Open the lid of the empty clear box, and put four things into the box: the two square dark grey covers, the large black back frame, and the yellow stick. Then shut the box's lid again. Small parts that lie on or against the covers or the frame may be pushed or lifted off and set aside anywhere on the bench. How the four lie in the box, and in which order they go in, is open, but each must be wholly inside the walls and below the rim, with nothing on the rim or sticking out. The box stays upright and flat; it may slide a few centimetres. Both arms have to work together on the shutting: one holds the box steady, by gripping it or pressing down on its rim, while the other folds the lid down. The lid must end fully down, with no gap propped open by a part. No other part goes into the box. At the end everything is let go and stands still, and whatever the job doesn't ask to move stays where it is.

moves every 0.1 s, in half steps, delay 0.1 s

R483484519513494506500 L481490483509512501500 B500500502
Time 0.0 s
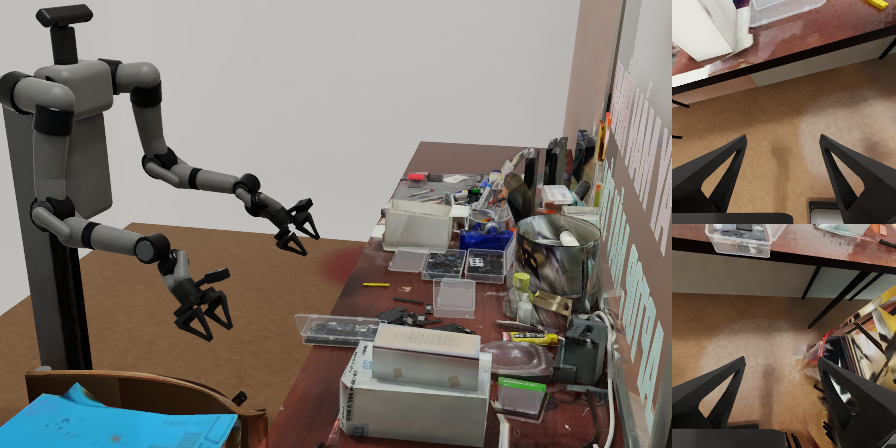C520 R434706633564567462465482408089e329651685 L483705762573566483462519409089e370651796

R466470542528488511500 L467472467519522499500
R475474530520490508500 L473474474515518499500
R470478524519492510500 L474478480515518499500
R460478542528488513500 L461478474520524501500
R475472530519490506500 L472478476515518499500
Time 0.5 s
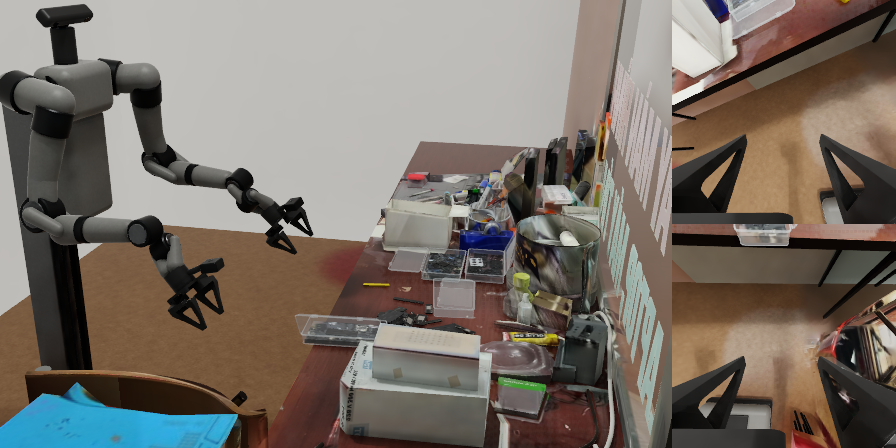C520 R427700644560579483474499403089e323651682 L474699756570569480447530421089e369649802

R473472527520490508500 L474478475515518499500
R463472545530486512500 L464474472522524501500
R475470526520490508500 L474474475515518499500
R476470528520490508500 L478468476514518497500
R465468545528488513500 L471464474520522497500
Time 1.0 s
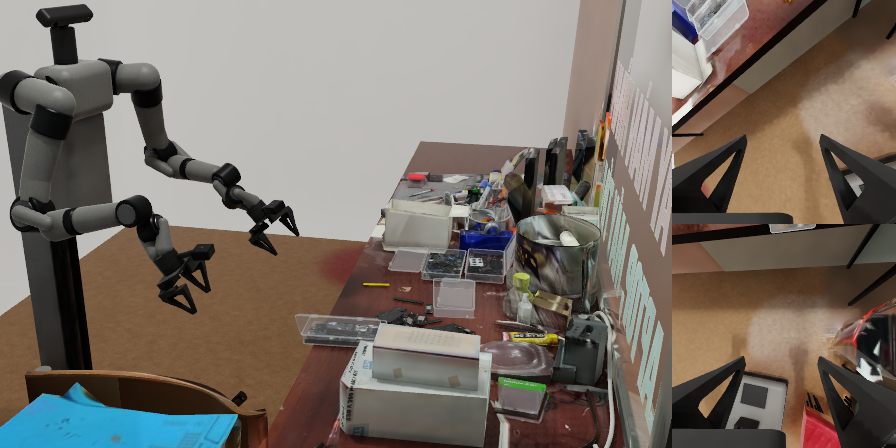C520 R420694651554584503481515403089e320649678 L465697750565573478436538434089e370646809

R476470528520490508500 L478470474515520499500
R478468527519490506500 L480470475513518500500
R464464541528488511500 L471466474521522499500
R474472529520490508500 L480466473514518497500
R478470527520490508500 L480468473512518498500
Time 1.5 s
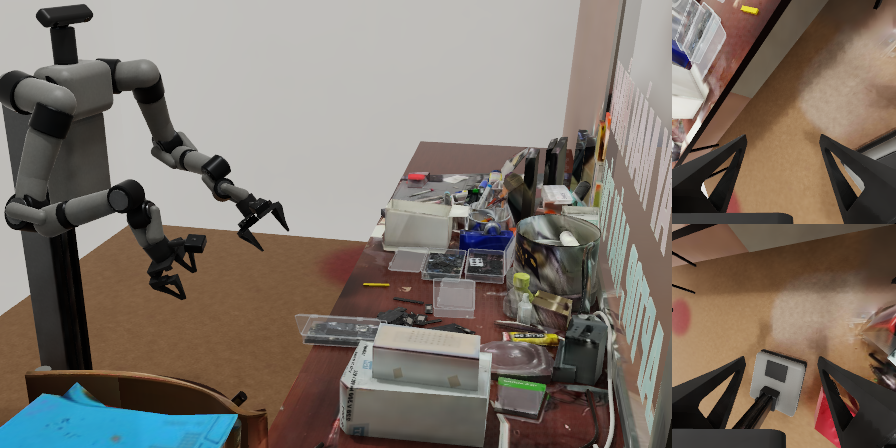C520 R412686660545586524488533406089e318646672 L456691740560576475424545453089e375640813

R466464542528488511500 L472466476520522497500
R471474513515494512500 L478468474514518497500
R468476512515494512500 L482466475514518497500
R458470532524488515500 L475466473520522497500
R468480516517492511500 L480470473514518497500
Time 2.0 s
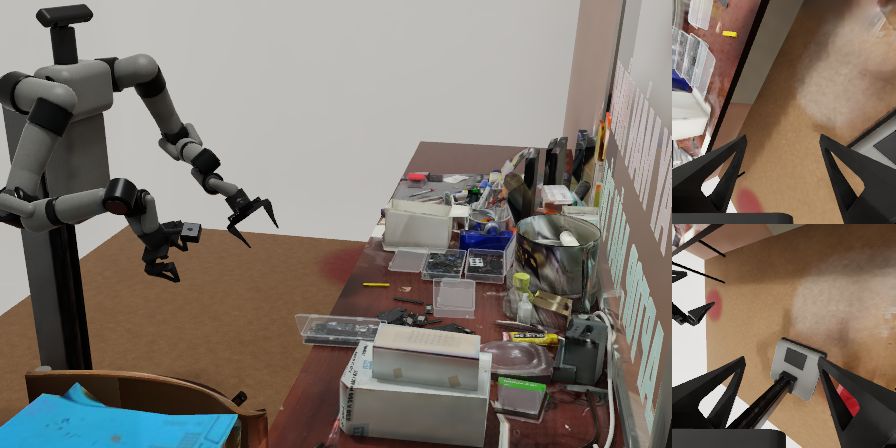C520 R405677671536580547493553416089e316640664 L448687735555580478417550475089e382633814

R487496498504498505500 L482464473512518498500
R496504495e489468470 L472462470520524497500
R497504497e487460464 L461456457523530498500
R492506490 L467452457522528496500
R498502490 L475450460519526495500
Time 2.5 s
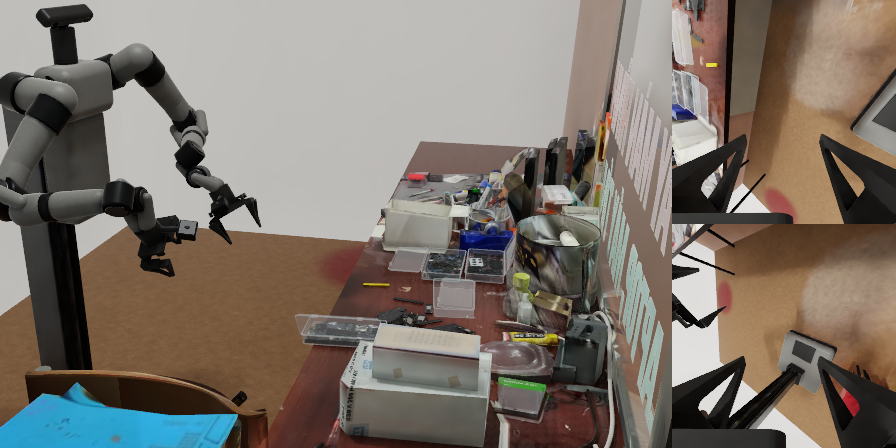C520 R403677671533580550493555417089e314633657 L437681727549584479414551502089e391623811

Re494464472 L480460467518522496500
Re491452465 L486468473513516495500
R496500495 L496478484507508495500
L495482487506508498500
R500500506e495458474 L492484490508508499500
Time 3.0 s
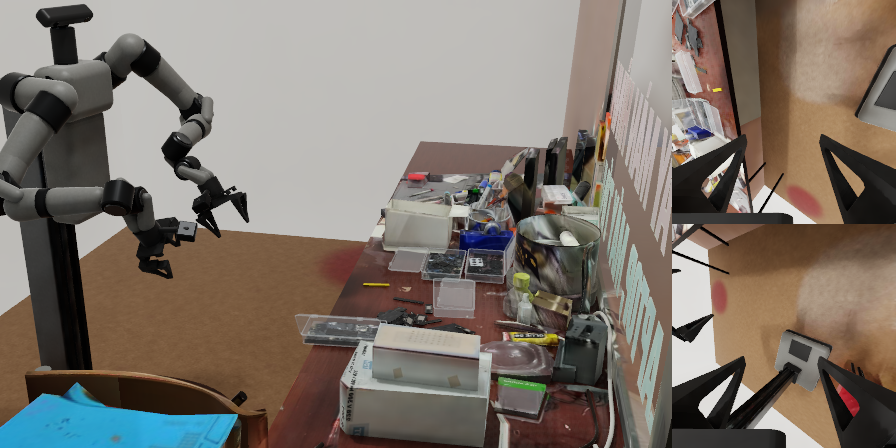C520 R403677670533581548492553415089e313628654 L432676721548586480416551518089e398614805

R500500506e495448468 L491482486508508497500
R495500493 L495482485506506498500
R502498495 L492488490506506498500
Re499464481 L495488493506506498500
Re500456477 L495488491506506498500
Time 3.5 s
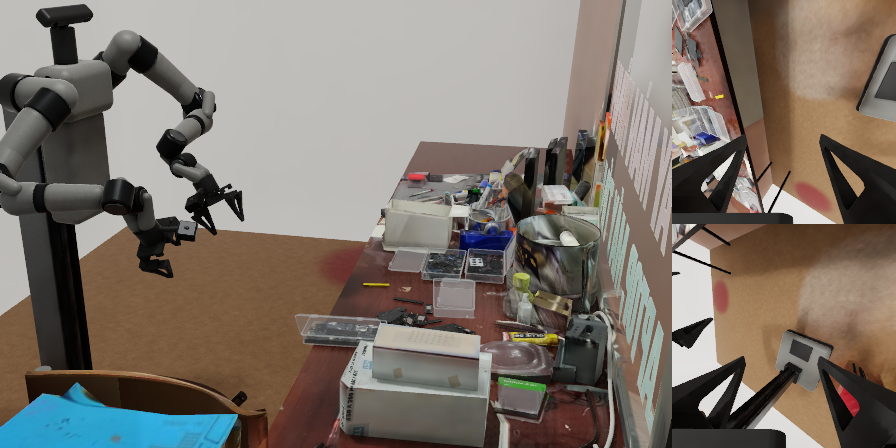C520 R404677671533580549493554416089e312623650 L429674718547587482417550526089e400610802

R496500495 L497486491506504498500
R501500496 L500490494e510478486
L501494497e506484494
L508492499
L506492498
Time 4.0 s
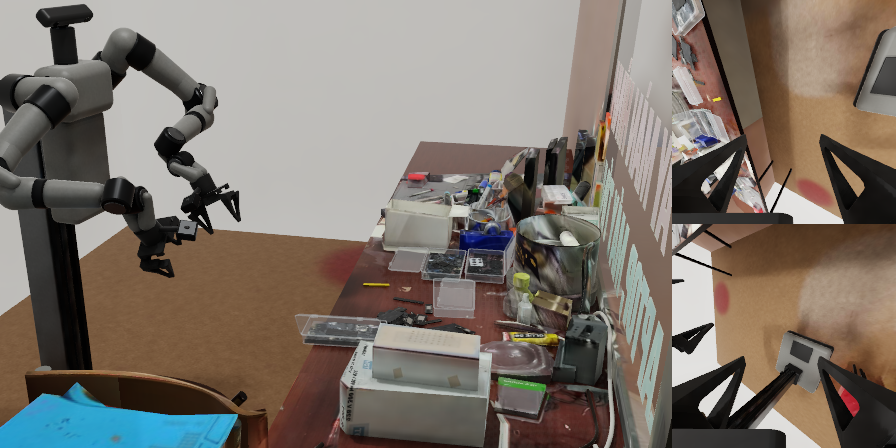C520 R404677670533580549493554416089e312619648 L428673718545588484417548529089e402606799

L506492498
L506492498
L503494497
hold
hold
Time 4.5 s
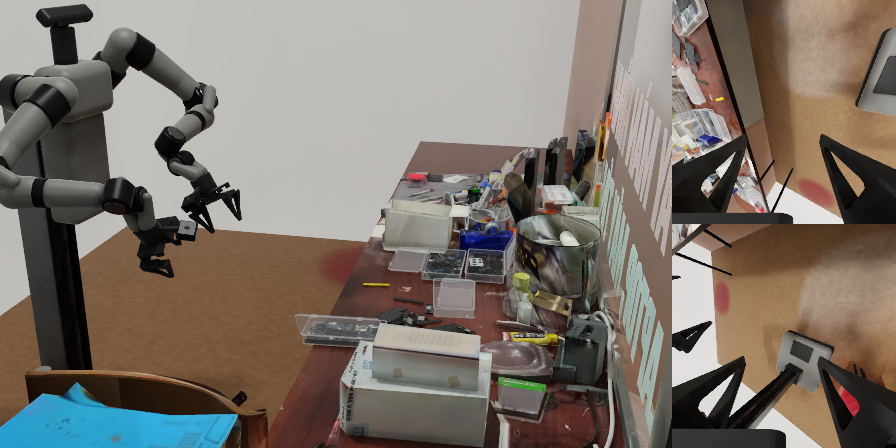C520 R404677670533580549493554416089e313618648 L428672717546587483418549529089e402606799

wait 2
B505500500
B510500501
B515500502
B518500502
B519500502
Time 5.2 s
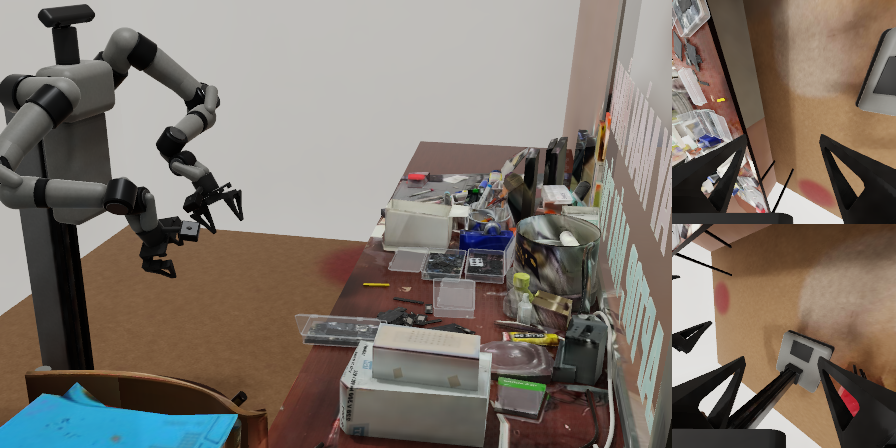C520 R406677670533580549493554416089e315618647 L431672716546587483418549529089e404606798

B519500502
B519500502
B519500503
B519500503
B519500503
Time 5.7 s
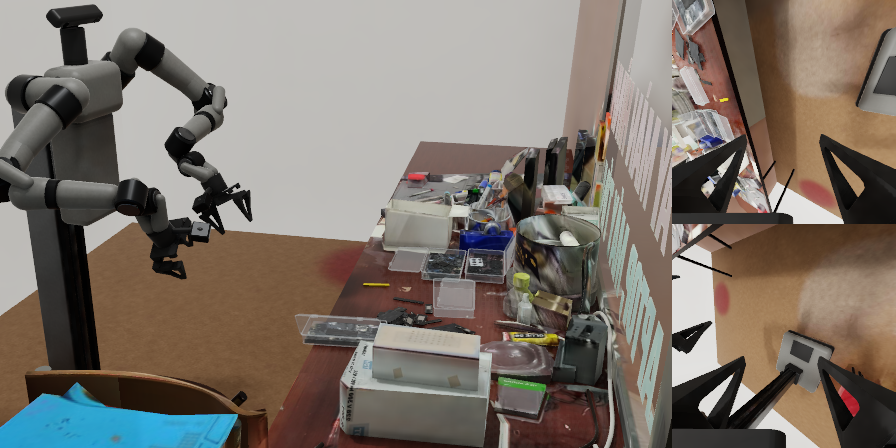C520 R412677668533580549493554416089e321618645 L436672715546587484418549529089e409606797

B519500502
B519499502
B519499502
B519500502
B519500503
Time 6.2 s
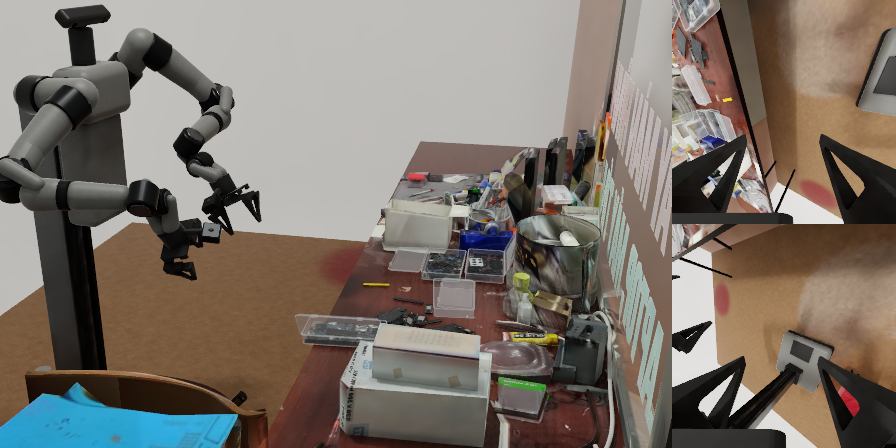C520 R418677667533580550494554416089e328618643 L442672714546587484418549529089e415606795

B519500503
B519500503
B519500502
B519500502
B519500502
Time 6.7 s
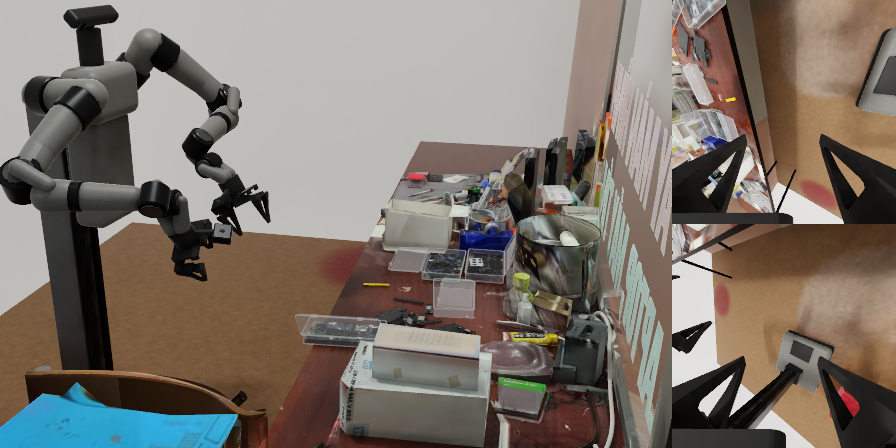C520 R425677665532580550494554416089e334618641 L448672712546587484417549528089e421606794

B519500503
B519500503
B519500502
B519500502
B519500502
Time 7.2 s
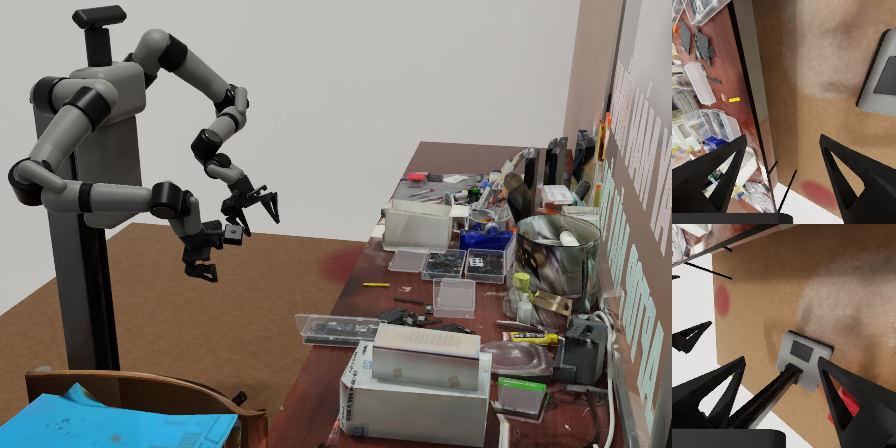C520 R431677663532580550495554416089e340618638 L454672711546587484417549527089e426606792

B519500503
B519500503
B519500502
B519500502
B519500502
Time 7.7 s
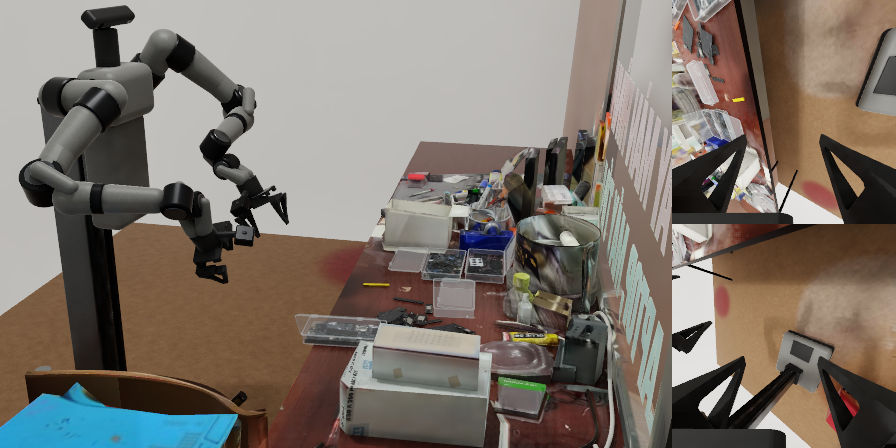C520 R437677662532580550495554416089e347618636 L460672709547587485417549527089e431606790

B519500502
B519500503
B519501503
B519501502
B519501502
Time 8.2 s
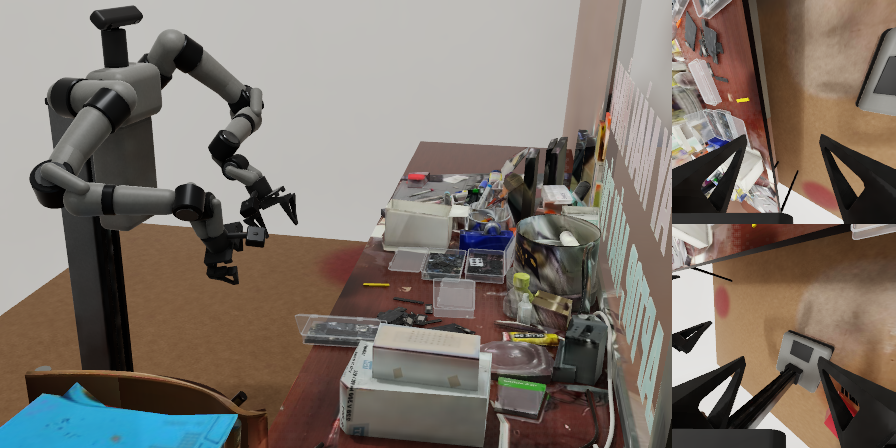C520 R443677660531580550496554416089e353618634 L466672708547587485417549526089e437606789

B519501502
B520501503
B520501503
B520501503
B519501502
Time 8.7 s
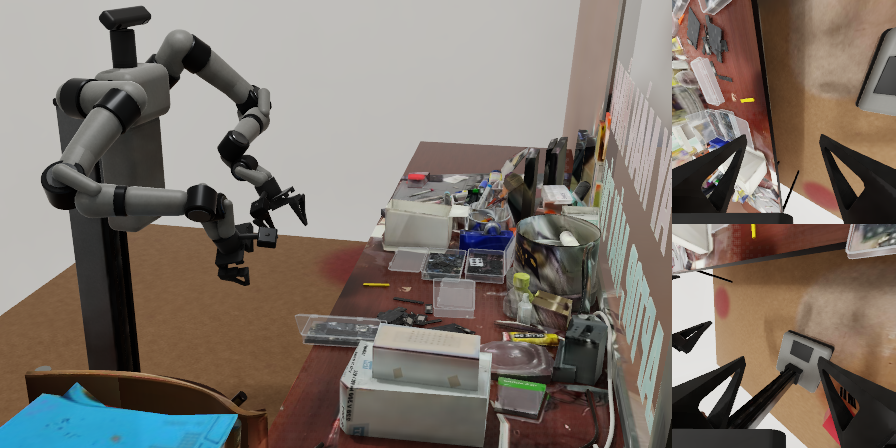C520 R450677659531580551496554416089e359618632 L472672707547587485417549526089e442606787

B519501502
B519501502
B519501503
B519501503
B519501502
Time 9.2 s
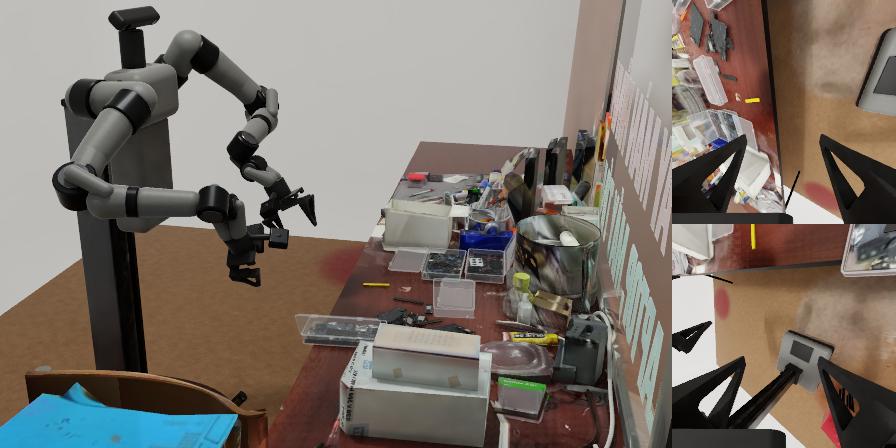C520 R455677658531580551497554416089e365618631 L477672706547587486417549525089e447606786

B519501502
B519501502
B519501502
B519501503
B519501503
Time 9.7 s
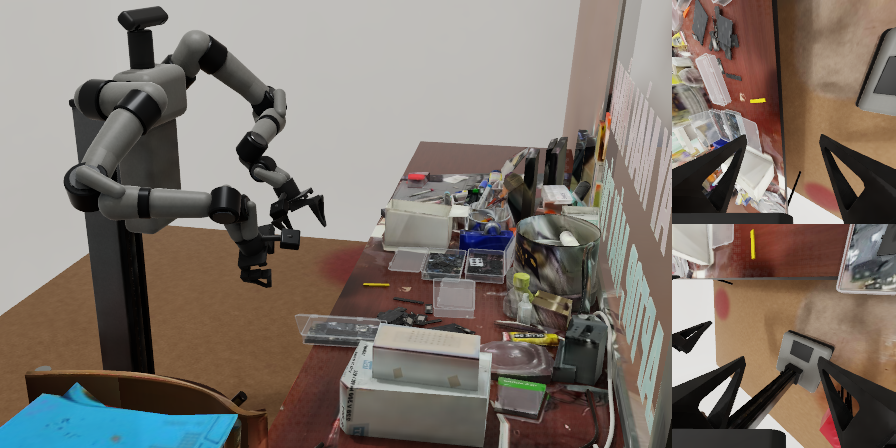C520 R462677656530580551497554416089e372618629 L484672704547587486416549525089e453606785

B519501503
B519501503
B519501502
B519501502
B519501502
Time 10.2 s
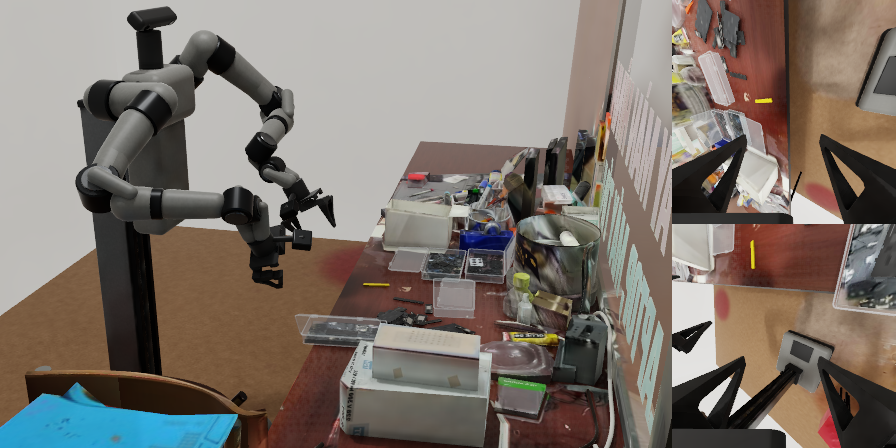C520 R468677655530580551498554416089e378618627 L489672703547587486416549524089e458606784

B519501503
B519501503
B519501502
B519501502
B519501502
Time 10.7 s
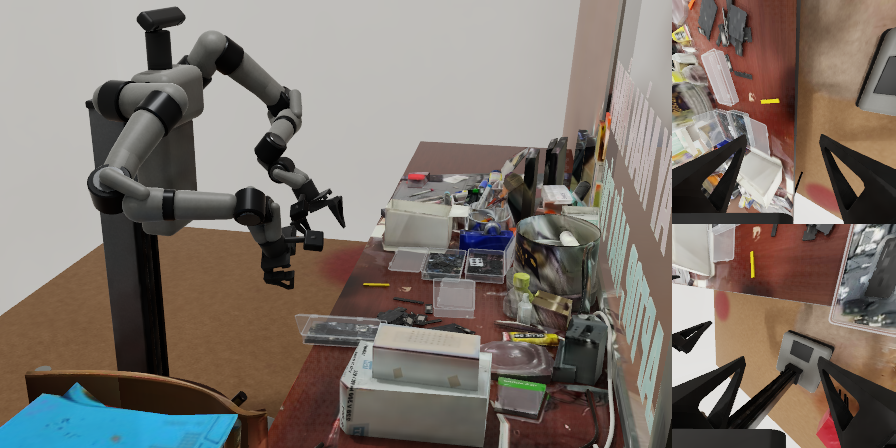C520 R474677654530580551498554416089e384618625 L495672702547587486416549524089e464606782

B520501503
B520501503
B520501503
B519501502
B519500502
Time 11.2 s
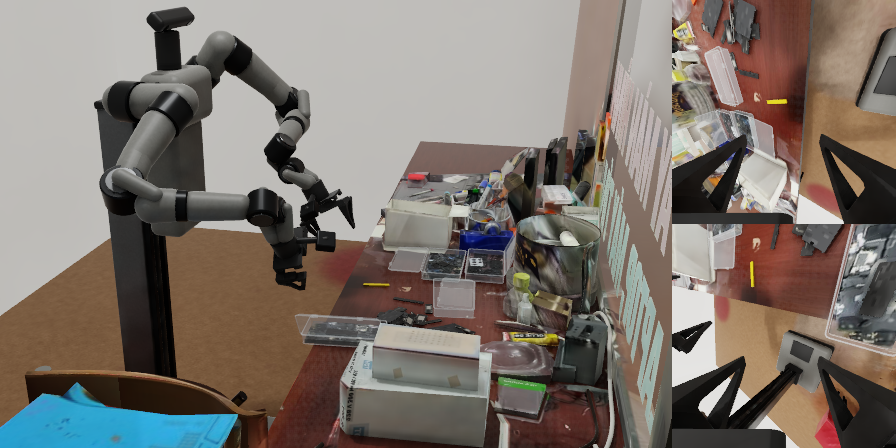C520 R481677653529580552499554416089e392618623 L502672701547587487416549523089e470606781

B519500502
B519501502
B519501503
B519501503
B519501503
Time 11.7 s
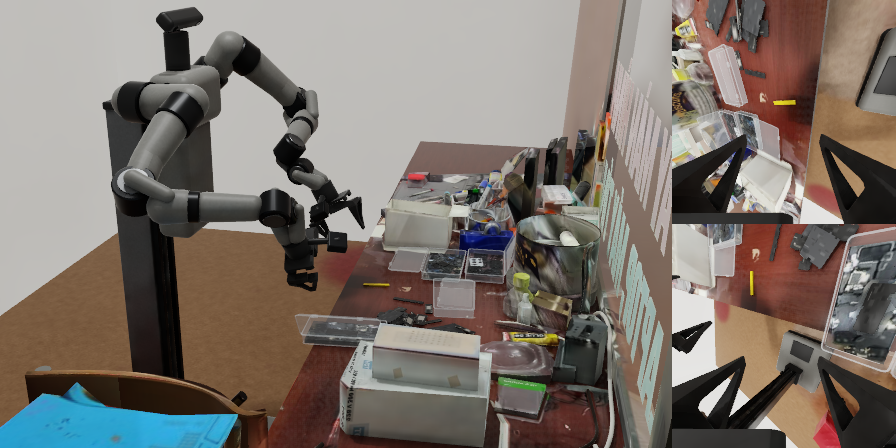C520 R487677652529580552499554416089e397618622 L507672700547587487416549523089e475606780

B519501502
B519501502
B519501502
B519501503
B519501503
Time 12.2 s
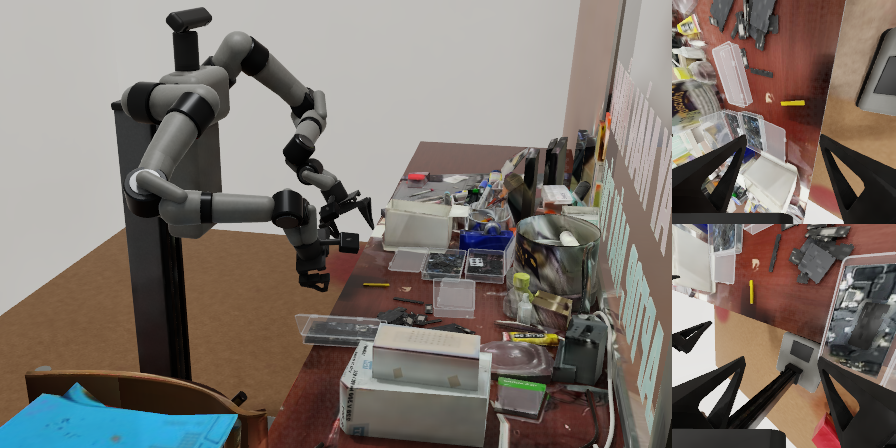C520 R493677650529580552500554416089e404618620 L513672699547587487416549522089e480606779

B519501502
B519501502
B519501502
B520501503
B520501503
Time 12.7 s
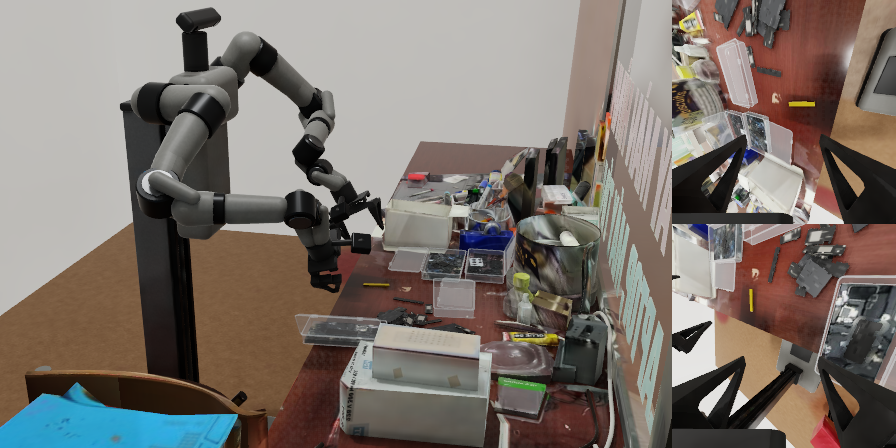C520 R499677649529580552500554416089e410618618 L519672698547587488416549522089e486606777

B520501503
B519501502
B519501502
B519501502
B519501503
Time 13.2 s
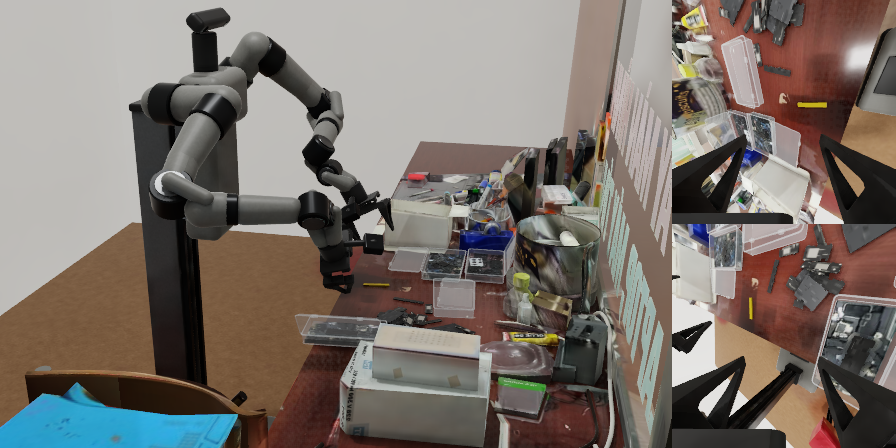C520 R505677648528580552501554416089e417618617 L525672697548587488416549521089e491606776

B519501503
B519501502
B519501502
B519501502
B519501503
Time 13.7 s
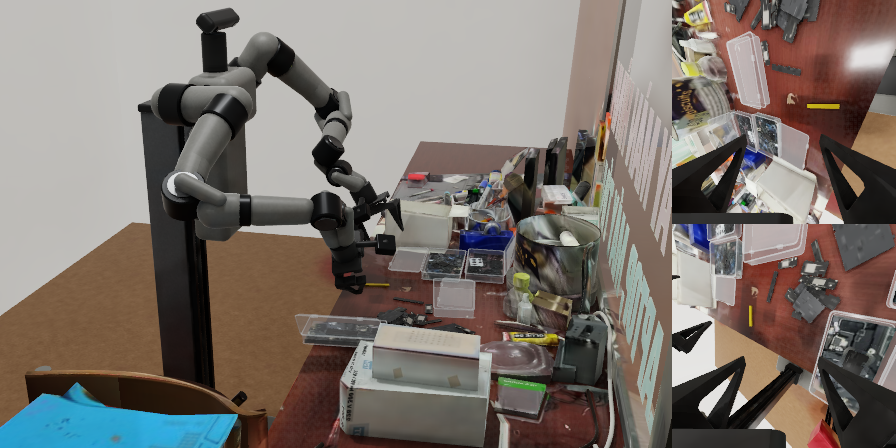C520 R512677647528580552501554416089e423618615 L531672696548587488415549521089e497606775

B519501503
B519501503
B519501502
B519501502
B519500502
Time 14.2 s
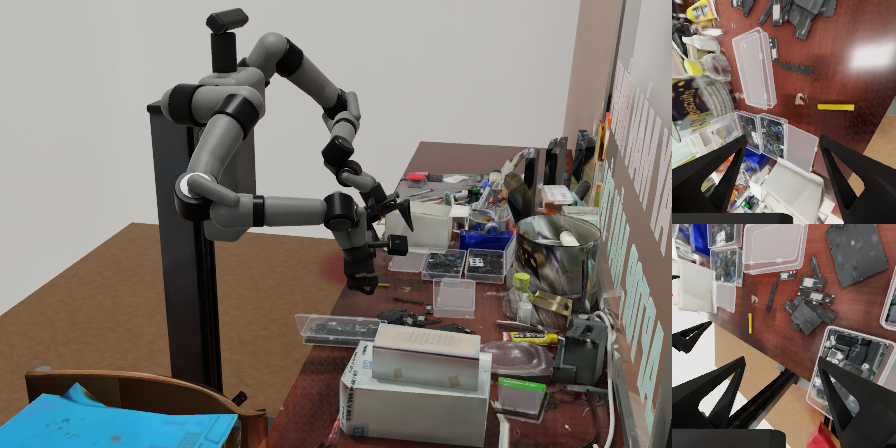C520 R519677646528580553502554416089e431618614 L538672696548587489415549520089e503606774

B520500503
B520501503
B520501502
B519501502
B519501503
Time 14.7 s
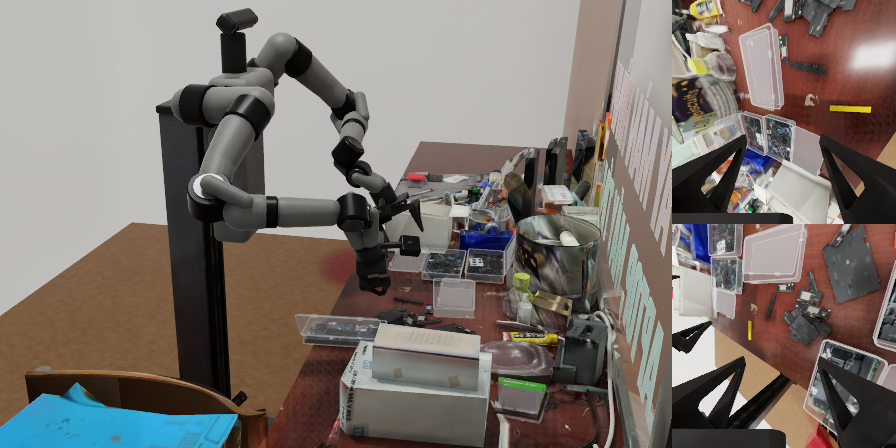C520 R525677645527580553503554416089e437618612 L544672695548587489415549520089e509606773

B519501503
B519501502
B519501502
B519501503
B519501503
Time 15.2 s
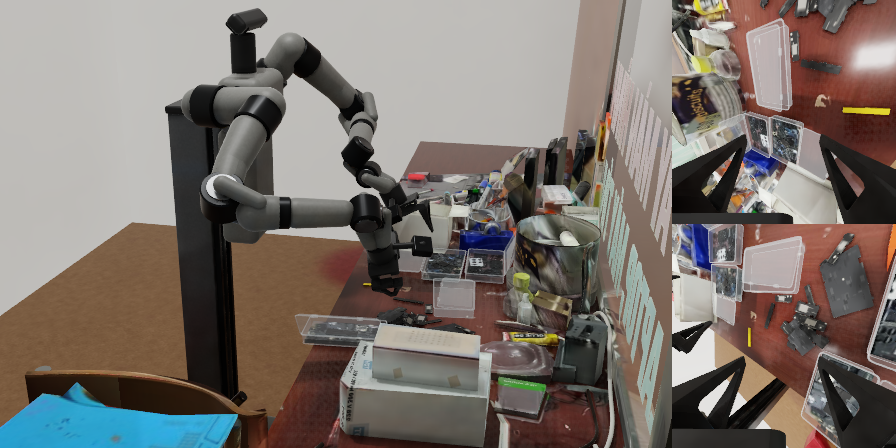C520 R531677645527580553503554416089e444618611 L550672694548587489415549519089e514606772

B519501503
B519501502
B519501502
B519501502
B520501502
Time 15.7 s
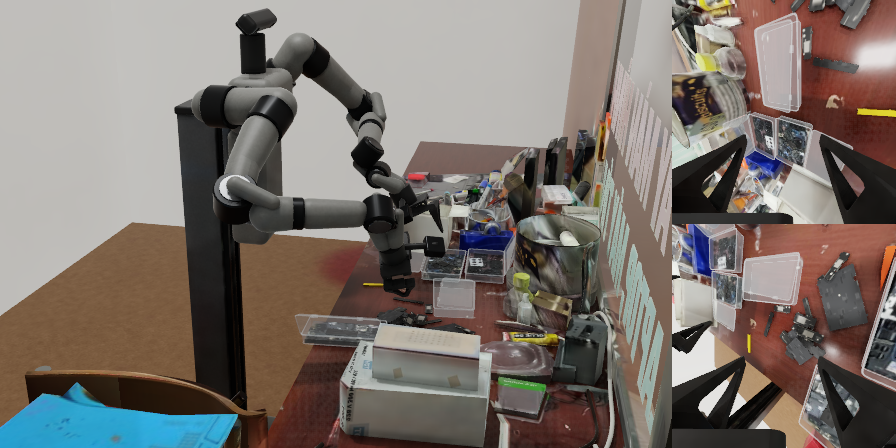C520 R538677644527580553504554416089e450618610 L556672693548587489415549519089e520606771

B520501502
B520501503
B519501503
B514501502
B509501501
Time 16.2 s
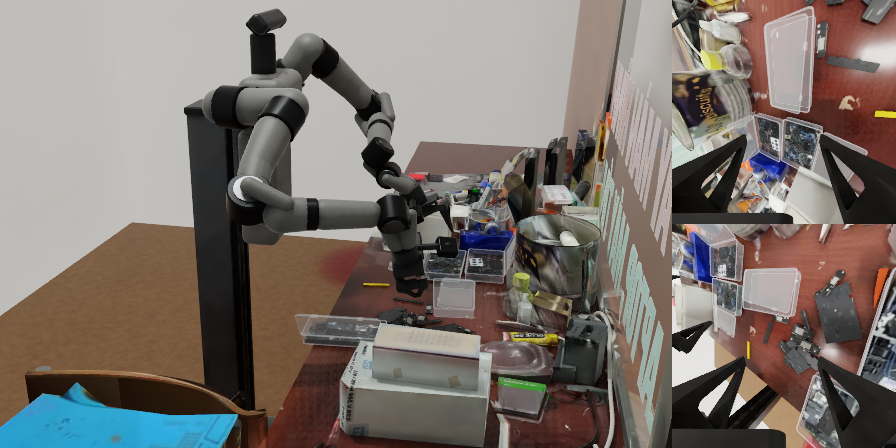C520 R544677643526580553504554416089e456618608 L561672693548587490415549518089e524606770

hold
hold
hold
hold
R512518520502510502467 L502520489490506494481
R525536542507520505467 L501538477481512490481
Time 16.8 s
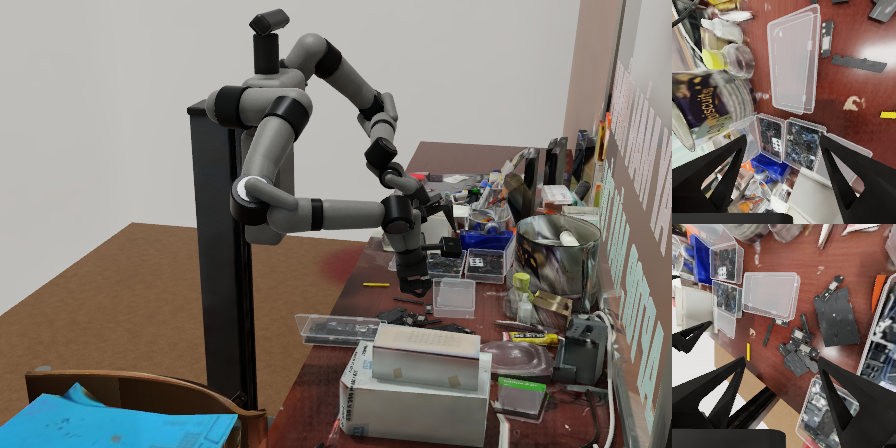C520 R545677643527580553503554416083e458619609 L564672692549586488416551518085e525607771

R527540551509520504480 L494550481482512492491
R527540551509520504466e520516516 L496554489482510492482
R531542549509522504468e521510514 L498552480479512488481
R527536541507520503480 L497552484482510492489
R530530534504518501478 L499548486484510491481
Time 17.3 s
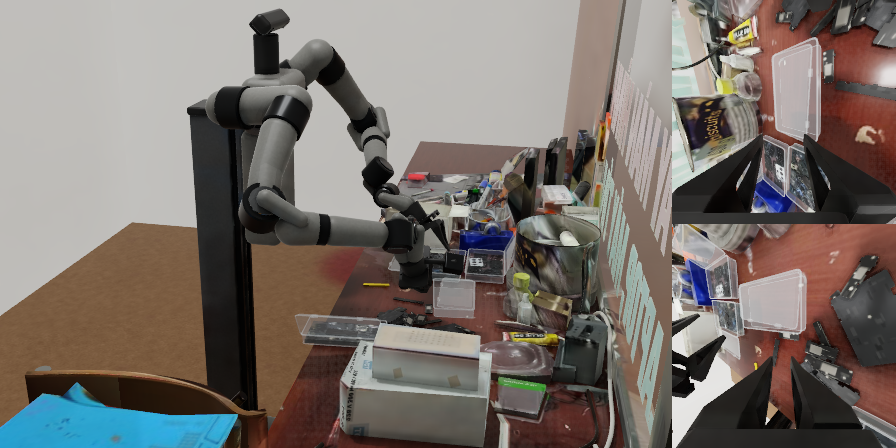C520 R551688655533577554486561422021e462624613 L563682685555577468424562518049e520616775

R522530534504514501480e524496507 L502540483483510489481
R516528525502510502492 L499540488484508491490
R518518517502508502500 L496536493489506494500
R512516516 L500530498495502497500
R504518511e518482496 L502524500
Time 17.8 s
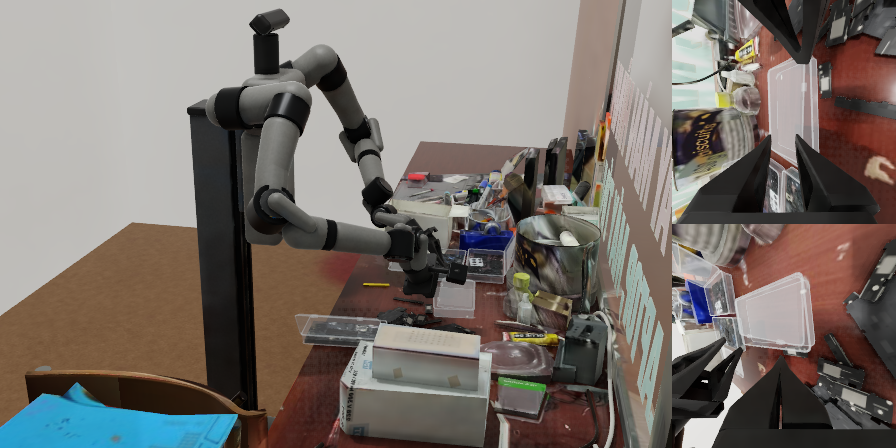C520 R556694661538576553477563426000e466626615 L563690681558567455430570515029e515623776

R502516508e519474492 L503520497
R504508501 L503516493
R509506492 L502518498
R502512502 L501516496
R503514503e514484497 L502518498
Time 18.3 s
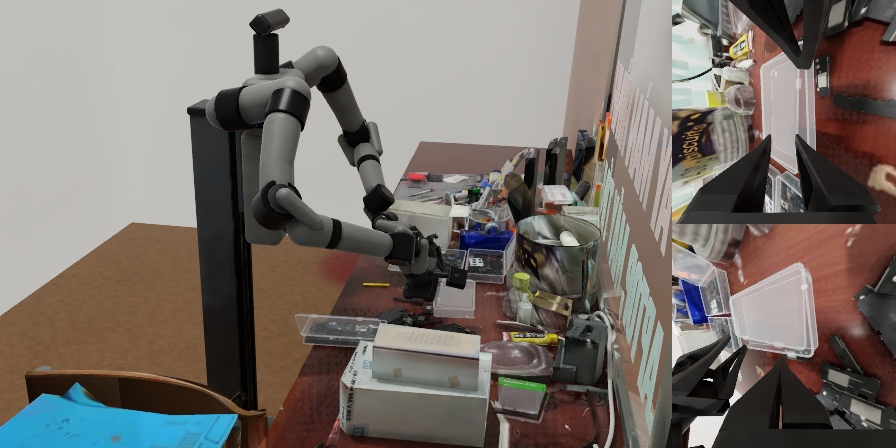C520 R556698662537577553476562426000e469623615 L564695681559567455430570514029e514625775

R504508507e514482497 L501512496
R505498503 L500506498
R510492498
R504496499
hold
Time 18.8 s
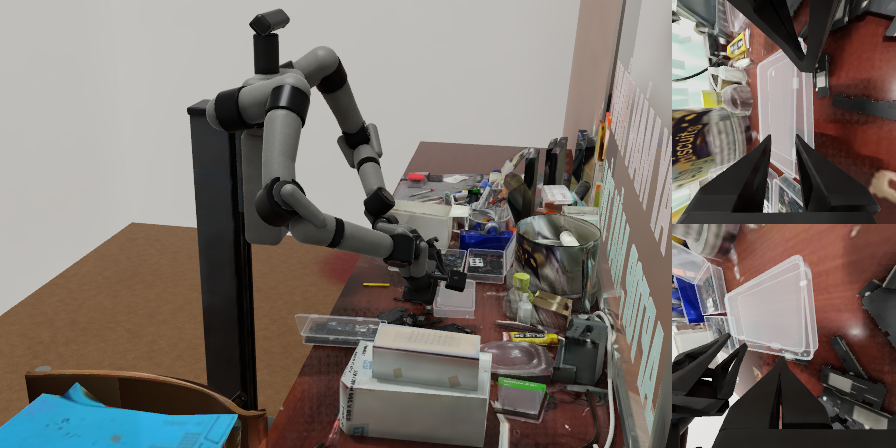C520 R556700664537576553477563426000e471621615 L565696681559567455430570514029e514626774

hold
hold
hold
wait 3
R503506497 L500506498
R507514492 L501510496
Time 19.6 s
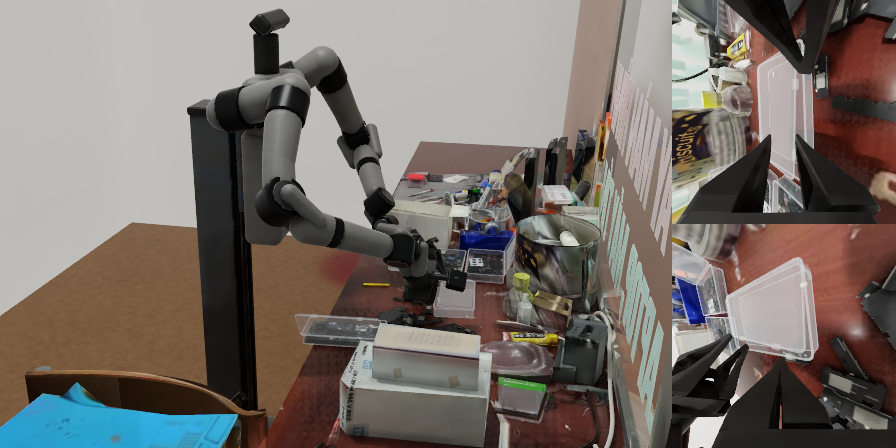C520 R556699664537576553477563426000e471621615 L565696681559567455430570514029e514626774

R501516494 L503512493498498500500
R496512499e507486496 L504510491
R494510499e511480494 L509510492
R493510497 L511510494
R493508495 L509510496
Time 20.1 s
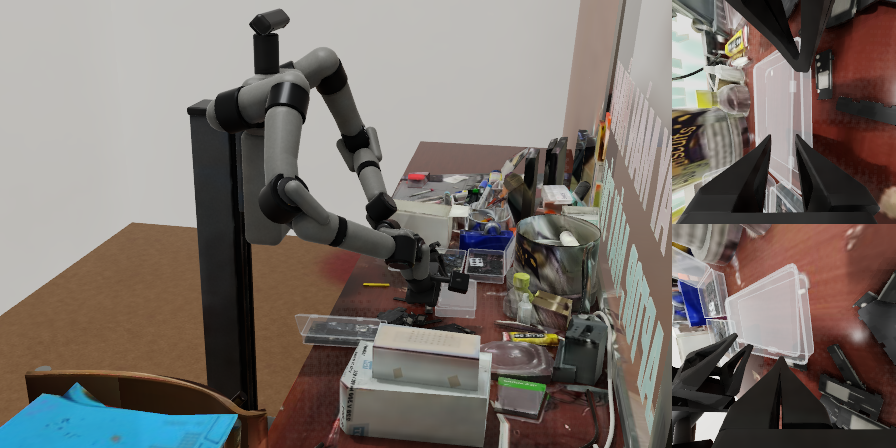C520 R557700663538575554478564426000e473619615 L567699680559566455431571513029e514628772

R493508497 L507508494
R491510498e507482496 L505502495
R491510498e509480496 L501498496
R495506495 L501484496
R493506495 L505470495
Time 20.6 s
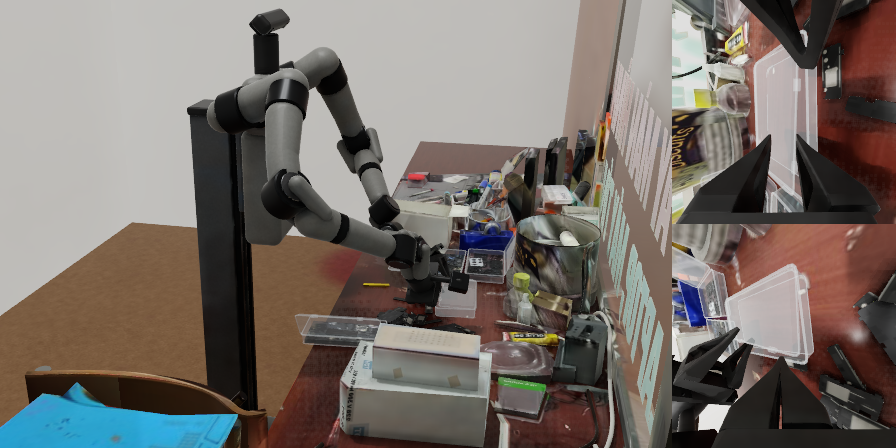C520 R558700663539575553478564426000e474617614 L568700680560566455431571513029e514628771

R495506497 L513450493
R495506497 L528436496502500502500
R495506497e512478497 L542436495505500513500
R496506499e512476497 L554442495505498525500e532462495
R495504497 L542456497504498518500e522476495
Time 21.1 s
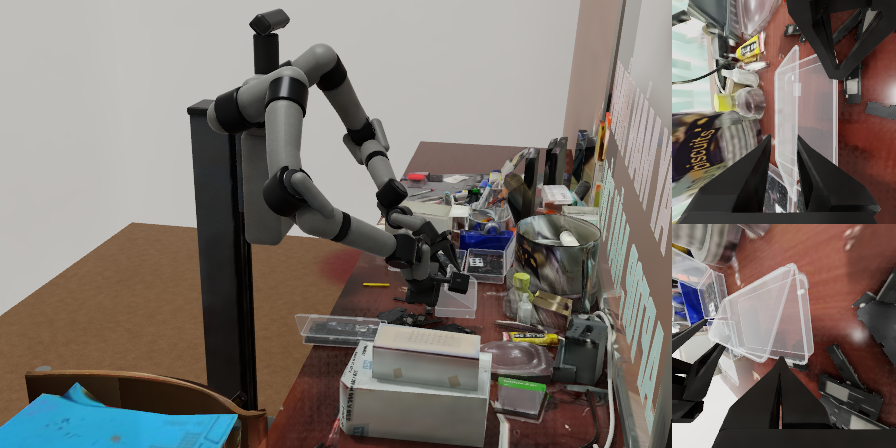C520 R558700663539575554477564427000e475615614 L575688678553573456424564514029e519621772

R496504499 L539470492504500520500
R496504499 L538484486507502531500
R496506499 L530488489505500523500
R496506499 L542476487501500514500
R496506499e510482500 L532492485502502520500
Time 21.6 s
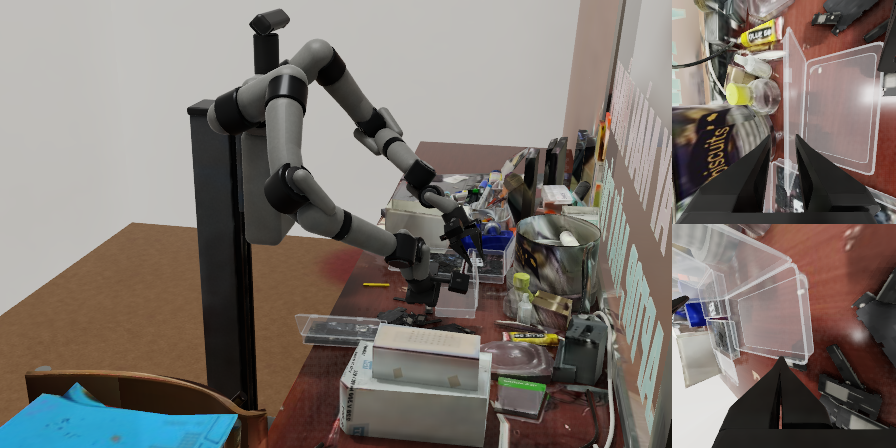C520 R558700663539575554477564427000e476614614 L587681677541581459415551515029e524615767

R496504499e512480499 L528502490505502522500
R496504499 L525496491504502518500
R498506500 L521490485500502510500
R496506501 L515492486499502506500
R496506501 L510498492
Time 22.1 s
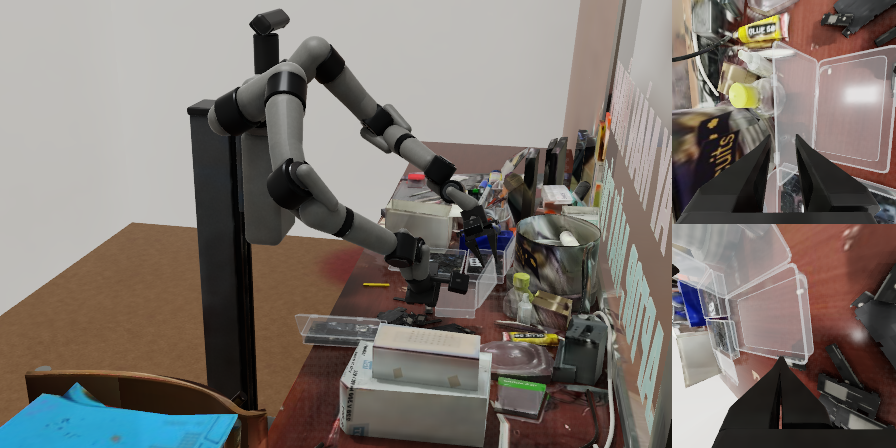C520 R557700662538575554477564427000e477611614 L593683676530587461409539516029e528613762

R496504501 L511498494
R496504501e511486502 L513496493
R496504501e511484502 L512496491501502504500
R498504500 L511494494
R498506502 L505492493
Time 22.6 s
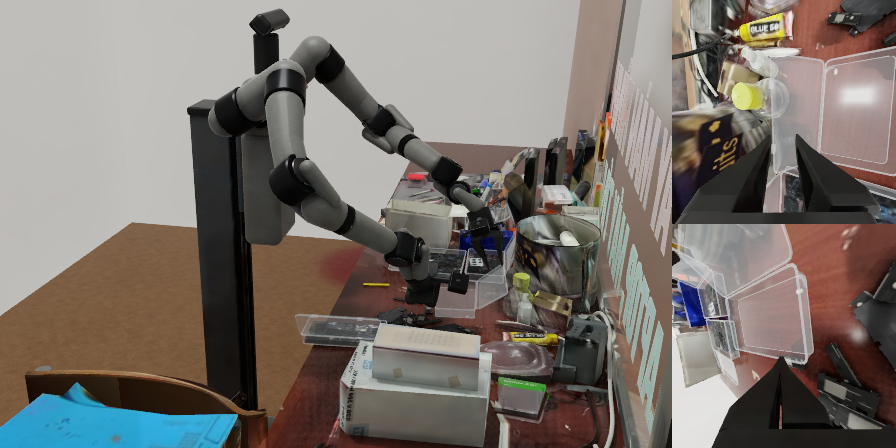C520 R557700662538575553477564427000e478610614 L596683676529588461409537516029e528613759

R498506502 L499494494
R498506502 L497496497
R498506500 L497498497
R496506501 L497498497
R498506500 L500498498
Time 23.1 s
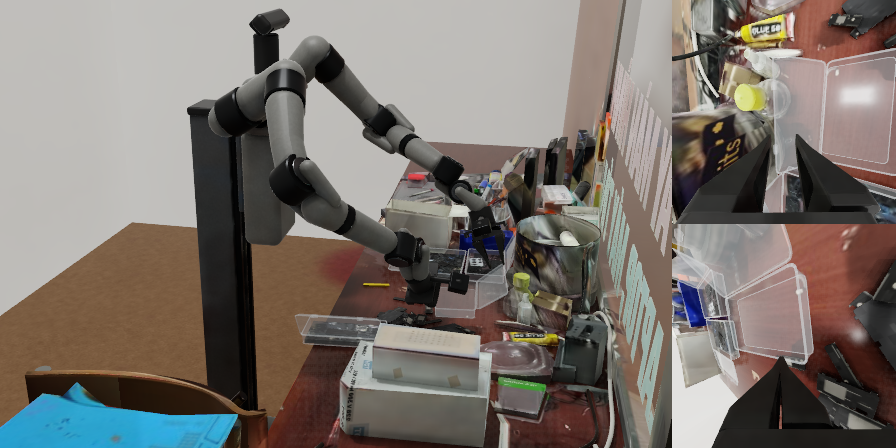C520 R557700662538575553477564427000e478610614 L596683675528588461409537516029e529612759

R498504502
R498506502
R498506502
R496506501
R497488495496498501514 L473504508506514499500
R496470493494496501509 L447510518510528500500
R497472478482484504515 L434514526514534499500
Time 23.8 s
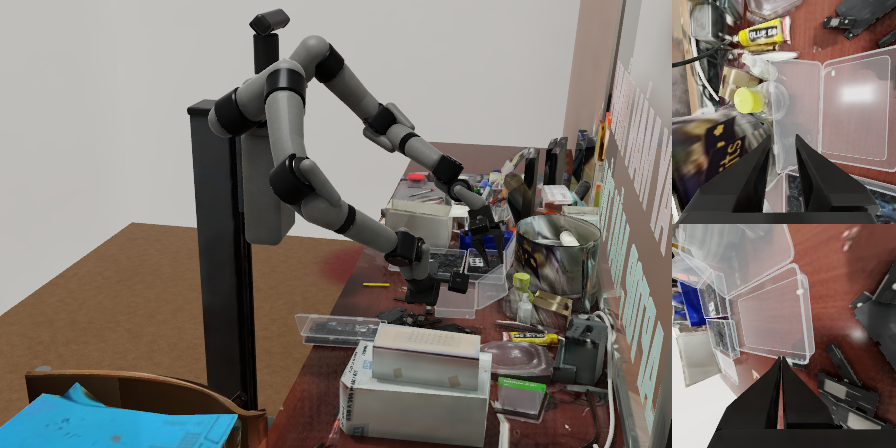C520 R556699661537577552477562425009e479608614 L591683675524588460411537526029e528611761

R504482471477476505507 L438518534516532499500
R518482470474472504514 L439512530516534499500
R517484474474472504510e540466516 L438508526514534499500
R515484476474470502515e541464518 L440508525514534499500
R517482476474470502510 L438510526514534499500
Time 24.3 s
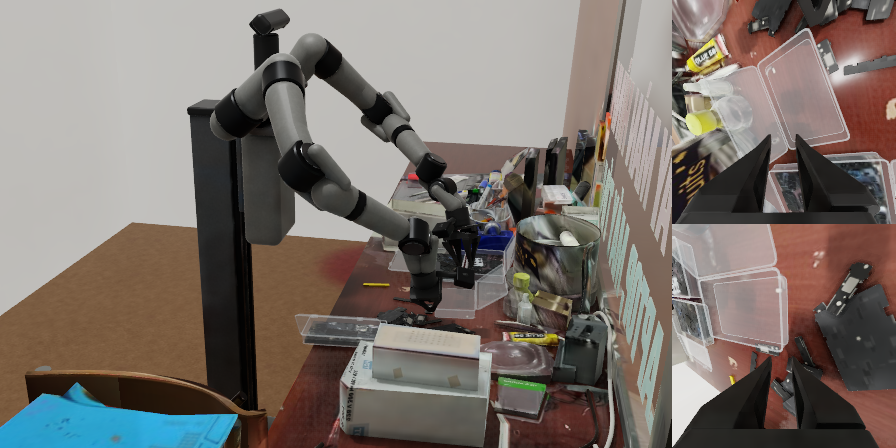C520 R554699651522589541489544411026e483602615 L576686681515593466422532554029e528605768

R522480479478470503514 L438512526514534499500
R516484480478470505510 L436510526514534499500
R512486481477470505515 L438510526514534499500
R514486481476470503510 L436510526514534499500
R517486482478470503514 L436510524514534499505
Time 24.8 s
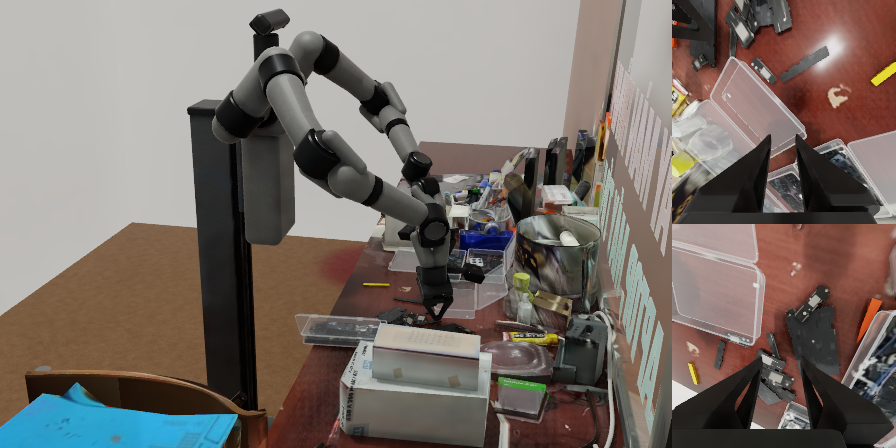C520 R555697640508598520513519403051e491597619 L559690687505597476445523580029e527599773

R514486481478470505510 L436510524514534499505
R514486481477470505515 L438510524514534499500
R515488483477470505510 L436510524514534499500
R515506495486478503507 L436510524514534499500
R513524503494488499500 L435510522512536499500
